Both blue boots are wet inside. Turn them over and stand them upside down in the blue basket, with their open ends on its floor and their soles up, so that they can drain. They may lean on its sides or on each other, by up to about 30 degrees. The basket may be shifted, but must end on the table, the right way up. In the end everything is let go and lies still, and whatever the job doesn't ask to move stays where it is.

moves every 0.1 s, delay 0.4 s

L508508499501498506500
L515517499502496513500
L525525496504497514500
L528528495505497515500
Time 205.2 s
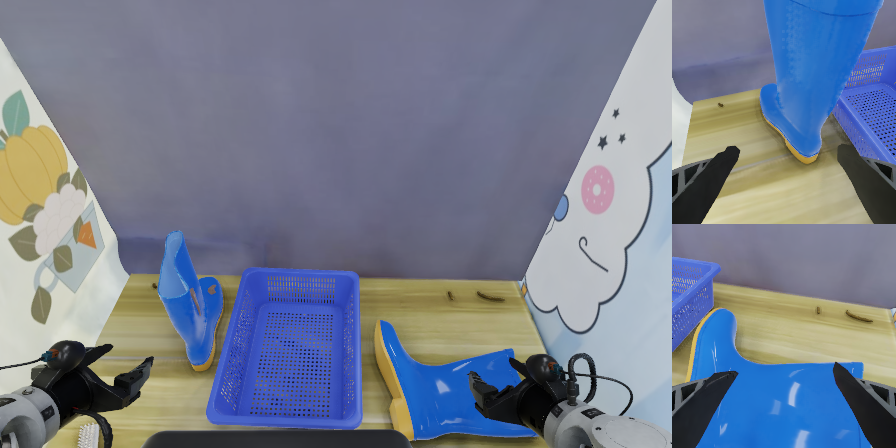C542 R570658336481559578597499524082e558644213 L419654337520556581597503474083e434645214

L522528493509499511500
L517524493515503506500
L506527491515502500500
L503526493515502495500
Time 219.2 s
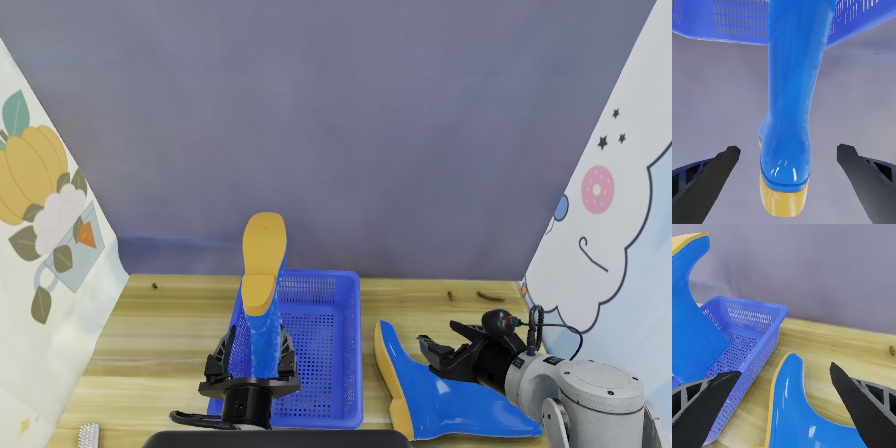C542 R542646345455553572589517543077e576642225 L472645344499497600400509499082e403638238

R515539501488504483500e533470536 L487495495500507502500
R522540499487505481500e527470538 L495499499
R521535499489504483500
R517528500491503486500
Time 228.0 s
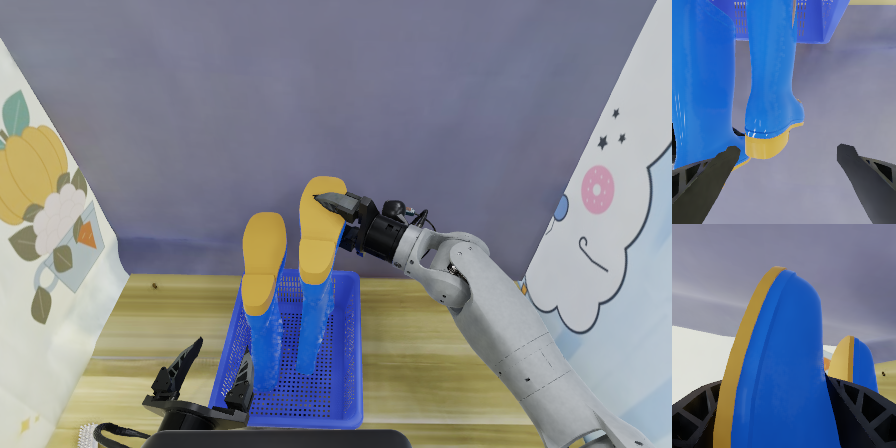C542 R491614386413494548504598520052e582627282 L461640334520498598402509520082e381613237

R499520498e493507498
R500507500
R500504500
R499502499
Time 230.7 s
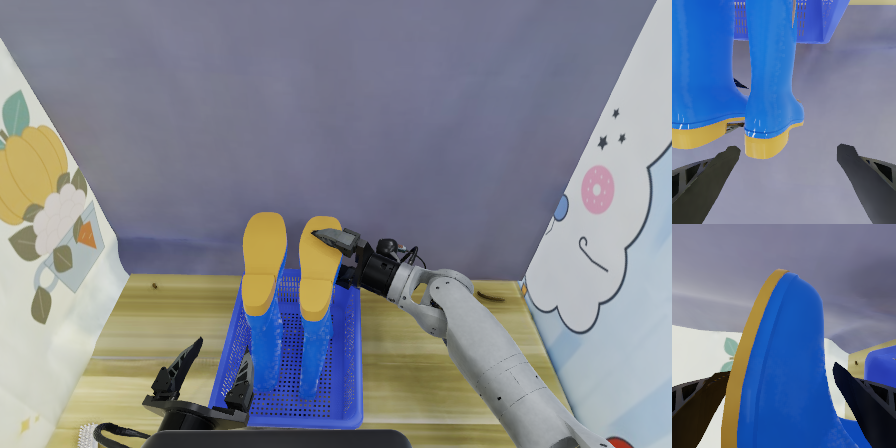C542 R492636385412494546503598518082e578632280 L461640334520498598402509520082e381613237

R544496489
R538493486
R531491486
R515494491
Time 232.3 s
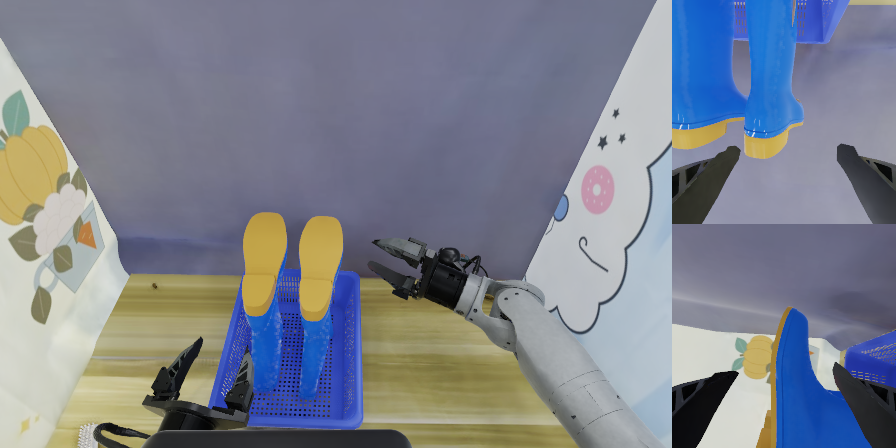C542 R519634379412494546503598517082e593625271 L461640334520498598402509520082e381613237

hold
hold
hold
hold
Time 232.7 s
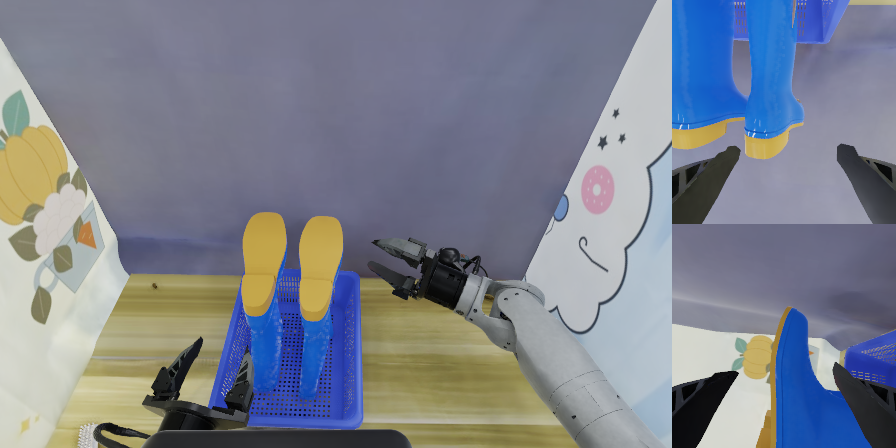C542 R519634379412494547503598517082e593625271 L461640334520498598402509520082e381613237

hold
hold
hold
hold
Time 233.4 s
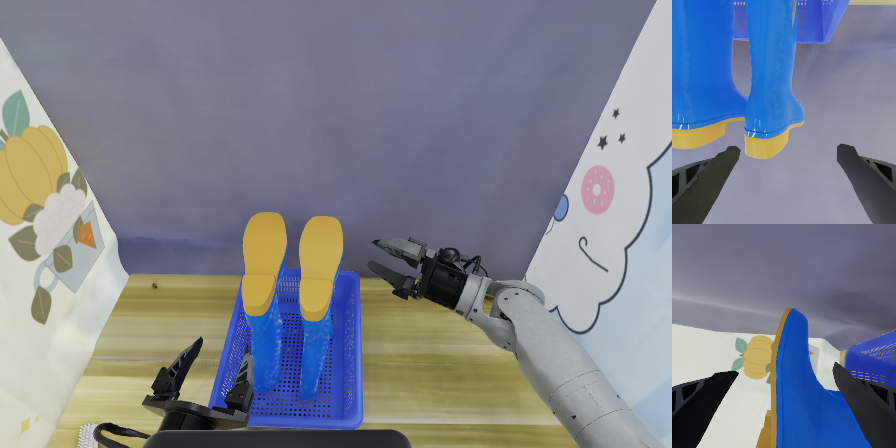C542 R519634379412494547503598518082e593625271 L461640334520498598402509520082e381613237

done
